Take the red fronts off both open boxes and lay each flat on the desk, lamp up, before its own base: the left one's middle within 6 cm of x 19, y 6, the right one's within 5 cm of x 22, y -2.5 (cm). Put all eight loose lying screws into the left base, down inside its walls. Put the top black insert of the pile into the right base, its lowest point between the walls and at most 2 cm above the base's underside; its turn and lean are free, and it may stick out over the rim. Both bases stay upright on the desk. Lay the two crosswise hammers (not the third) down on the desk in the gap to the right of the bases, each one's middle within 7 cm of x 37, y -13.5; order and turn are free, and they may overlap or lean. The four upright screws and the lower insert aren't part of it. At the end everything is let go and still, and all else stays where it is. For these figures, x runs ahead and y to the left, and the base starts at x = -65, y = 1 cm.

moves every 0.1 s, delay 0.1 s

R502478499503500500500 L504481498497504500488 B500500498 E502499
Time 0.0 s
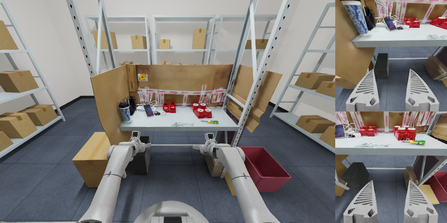C529 R566666408500567574600500501119e557604261 L454663410502566575600500498119e442604263 E500530

R504456499506500500500 L507462496494507501488
R506449497506501500500 L508449498494509501482
R507449495506501500500 L508449497494509501488
R507448496507501501500 L505450497498509501483
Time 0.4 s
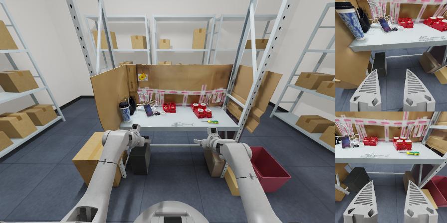C529 R567648408500561579600499500119e558605259 L458650407509572569599500488095e436600270 E500530

R505471497504501501500 L503468500496505501488
R503471497503500500500 L499471497491504503495e423437541
R504458496505500500500 L496460494487505504488e422417553
R506447497507500501500 L492443490486507505488e422397558
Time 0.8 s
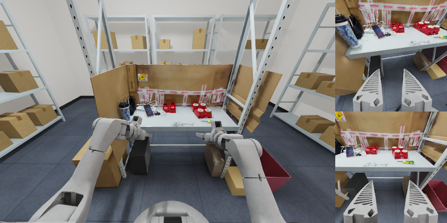C529 R569631407501555584600499500119e558605258 L464638408517572567598498478076e423592277 E500530

R503470498504500501500 L485448489488506505500e436409548
R501492499 L477456490490503505500e449424536
L472466493492500505500e463442524
L473476498495498504500e476461514
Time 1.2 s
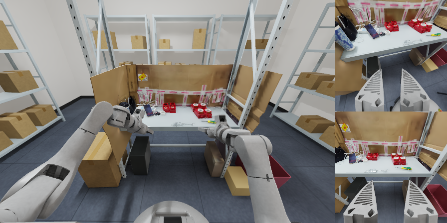C529 R571621407501551586600500499119e559605258 L468630405520578559596497471067e410577287 E500530

L479485504499497503500e488481506
L491494504
hold
hold
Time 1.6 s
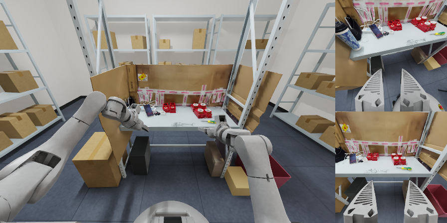C529 R571621407500550586600500500119e559605258 L461625405516580557596500473067e405568291 E500530

L503498502500501499500e499498501
L511495504501501499500e500496504
L519491506502502499500e501492508
L529485509503503498500e501488511
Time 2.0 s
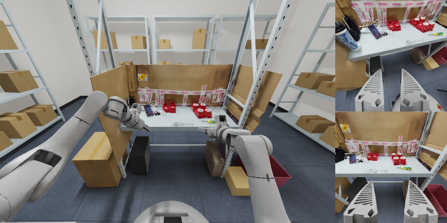C529 R571621407500550586600500499119e559605258 L465624405518580557596499471067e406567292 E500530

L536480510504504498500e502484515
L541478510504504497500e503480517
L541478510503503497500e504477519
L539478509503503498500e505473520
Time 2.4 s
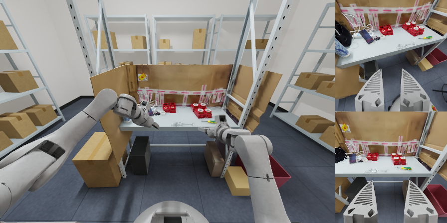C529 R571621407500551586600500499119e559605258 L481619407524578558594497465067e407561297 E500530

L536481507503502498500e504471519
L530484506e504469518
L523488505501499499500e505468517
L515491505500497500500e505467515
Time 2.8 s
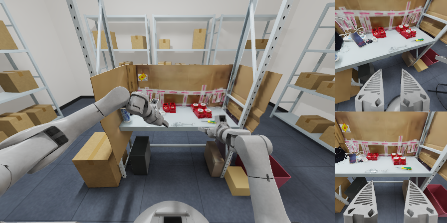C529 R571621407500551586600500499119e559605258 L496617407528577558592495462067e409550305 E500530

L505495506499495500500e504466513
L495497507499494500500e502466510
L484499509499492501500e501468507
L477501509499490502500e501470505
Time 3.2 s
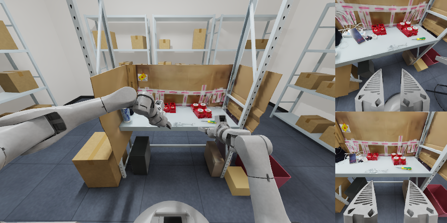C529 R571621407500551586600500499119e559605258 L498620406524580556595494468067e410537310 E500530

L471502510499489502500e501471504
L466501510500488502500e499473502
L463500510500488502500e498476500
L464499508500489502500e498479499
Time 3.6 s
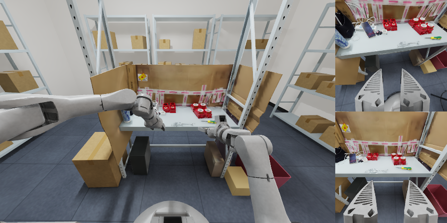C529 R571621407500551586600500499119e559605258 L486625407512582555599497483067e411527311 E500530

L466498508500490502500e498482499
L471498507501491501500e498486498
L477498505501493501500e498490498
L487497503500496500500e499493499
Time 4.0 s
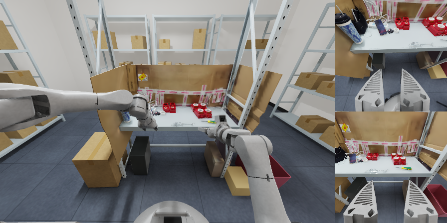C529 R571621407500551586600500499119e559605258 L473627408503583555600499496067e410521311 E500530

L496497502e499497500
L499498502
hold
hold
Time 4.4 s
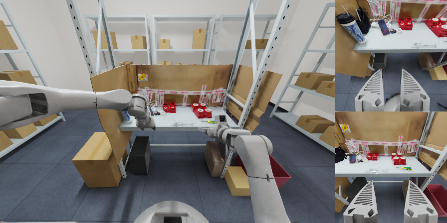C529 R571621407500551586600500499119e559605258 L470626409501583555600499499067e410520311 E500530

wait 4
B504498500
B509497500
B514495500
B518494500
B520493500
B520493500
B520493500
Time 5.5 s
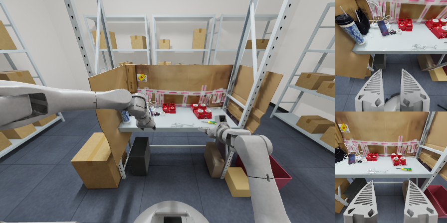C529 R568619411499551586600500501119e558603262 L467624411500583555600499501067e409517311 E500530

B520493500
B520492500
B521492500
B521492500
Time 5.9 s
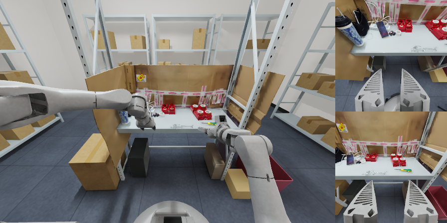C529 R570621409500551586600500500119e559606261 L470626411501583555600499499067e409520312 E500530

B521493500
B521493499
B521493500
B520493500
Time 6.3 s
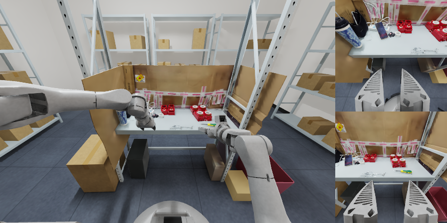C529 R570619404501551586600500499119e557603256 L469624407502583555600499498067e408518309 E500530

B520492500
B520492500
B520492500
B521493500
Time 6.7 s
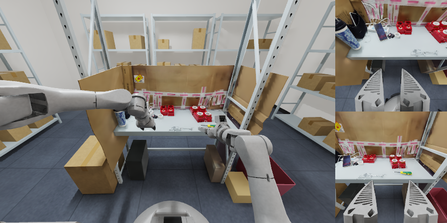C529 R571620406501551586600500499119e557605258 L471625409502583555600499498067e409519311 E500530

B521493500
B521493500
B521493500
B521492500
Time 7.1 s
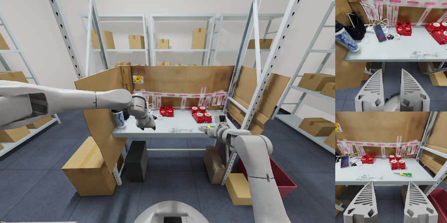C529 R569620407501551586600500499119e556605259 L469625410502583555600499498067e408519312 E500530

B521492500
B520492499
B520493500
B520493500
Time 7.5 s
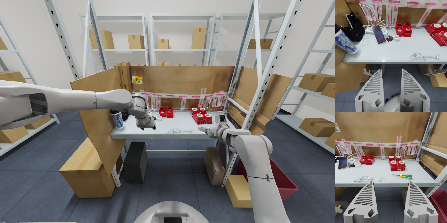C529 R568621409501551586600500498119e554605260 L467626412502583555600499498067e406520314 E500530

B520493500
B521493500
B521492500
B521492500
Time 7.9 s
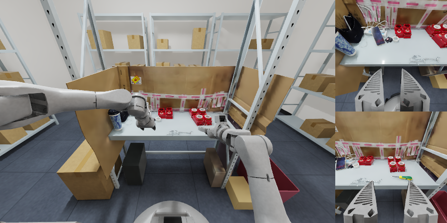C529 R570615411501551586600500499119e557600262 L469620414502583555600499498067e408514316 E500530

B521492500
B521493500
B521493500
B520493500
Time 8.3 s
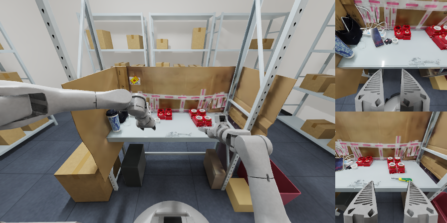C529 R569621408501551586600500499119e556606260 L469626411502583555600499498067e407520313 E500530

B520493500
B520493500
B520492500
B521492500
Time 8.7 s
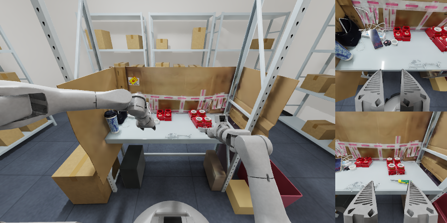C529 R570620407501551586600500499119e557605259 L470626410502583555600499499067e409519311 E500530

B521492500
B521493500
B521493500
B521493500
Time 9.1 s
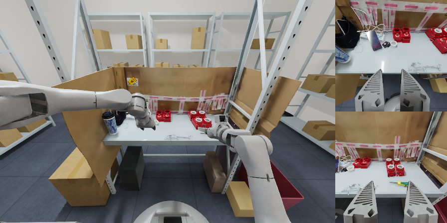C529 R570620408502551586600500497119e555605260 L470625413503583555600499497067e407519316 E500530

B520493500
B520492500
B520492500
B520492500
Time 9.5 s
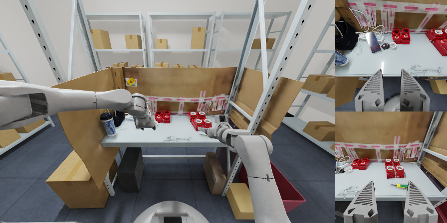C529 R569620407501551586600500499119e556605259 L468626410502583555600499498067e407519312 E500530

B521493500
B521493500
B521493500
B521493500
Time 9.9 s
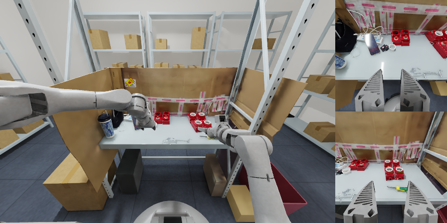C529 R567620404501551586600500499119e554605255 L467626406502583555600499498067e406519308 E500530

B521492500
B521492500
B520492500
B520493500
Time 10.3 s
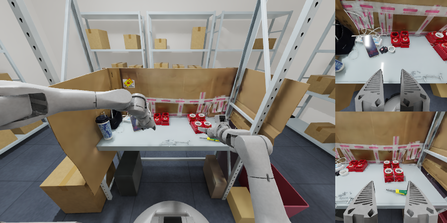C529 R571619406501551586600500499119e558604257 L471625409502583555600499498067e409518311 E500530

B520493500
B520493500
B521493500
B521493500
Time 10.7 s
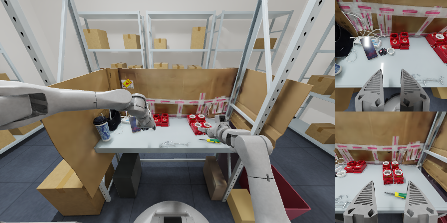C529 R570620408501551586600500499119e558605260 L470625411502583555600499499067e409519312 E500530

B521492500
B521492500
B521492500
B521493500
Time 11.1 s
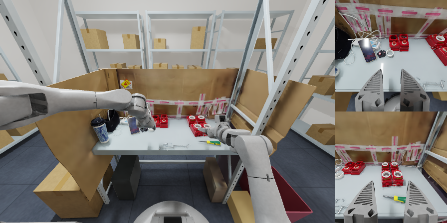C528 R569616410501551586600500498119e556601261 L469621413502583555600499498067e407515315 E500530

B521493500
B520493500
B520493500
B520492500
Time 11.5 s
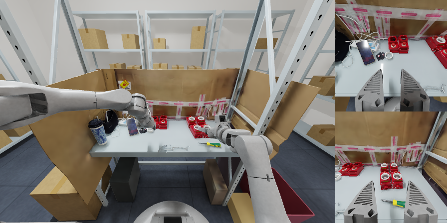C529 R569620406502551586600500498119e554605258 L468625410502583555600499497067e406519313 E500530

B520492500
B521492500
B521493500
B521493500
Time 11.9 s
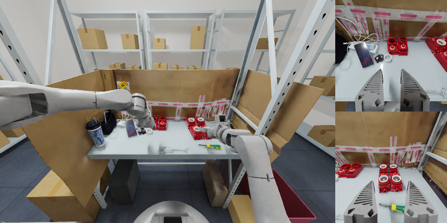C530 R569620405498551586600500502119e560605257 L469626405500583555600499501067e410519305 E500530

B521493500
B521493500
B520492500
B520492500
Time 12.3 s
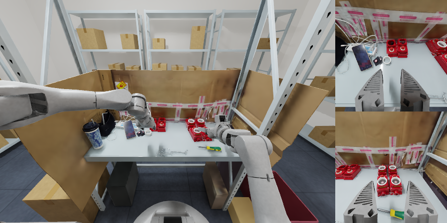C529 R569622409501551586600500499119e557607260 L469627411501583555600499499067e408521313 E500530

B520492500
B521493500
B521493500
B521493500
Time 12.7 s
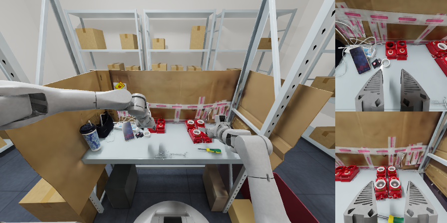C529 R573621407501551586600500498119e560606259 L473626411502583555600499498067e411520313 E500530

B521493500
B520493500
B520492500
B520492500
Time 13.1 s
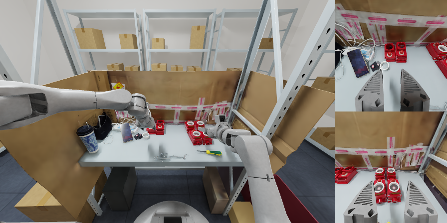C528 R568617409501551586600500499119e555602261 L468622412502583555600499498067e407516314 E500530

B521492500
B521493500
B521493500
B521493500
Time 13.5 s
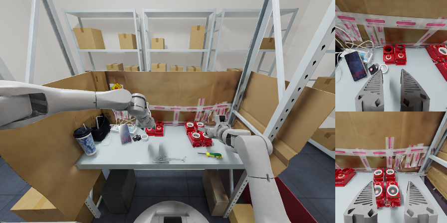C529 R567617409501551586600500499119e554601260 L466622412502583555600499498067e405516313 E500530

B520493500
B520492500
B520492500
B521492500
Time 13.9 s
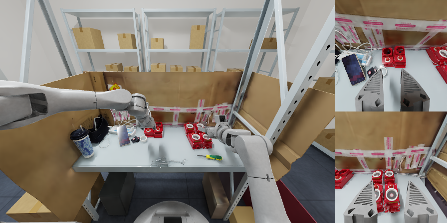C529 R572618410501551586600500499119e559603262 L472623413502583555600499498067e411517315 E500530

B521493499
B521493500
B521493500
B521493500
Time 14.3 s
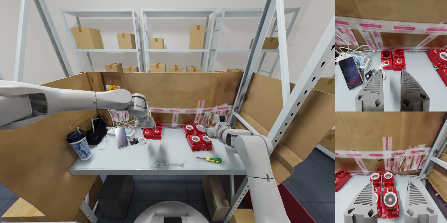C528 R570614412500551586600500500119e559599263 L470619413501583555600499500067e410513314 E500530

B520492500
B520492500
B520492500
B516494500
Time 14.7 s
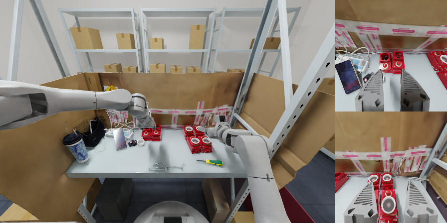C529 R570617408501551586600500499119e557601259 L470622411502583555600499498067e409515313 E500530

B511496500
B507497500
hold
hold
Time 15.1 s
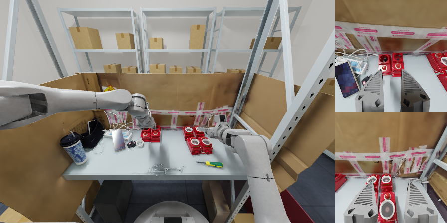C529 R571614411501551586600500499119e558599262 L471619414502583555600499498067e410513316 E500530

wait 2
L504505502e505500504
L512517508498501499500e519497513
L520527517496501499500e537493522
L522522531e550490525
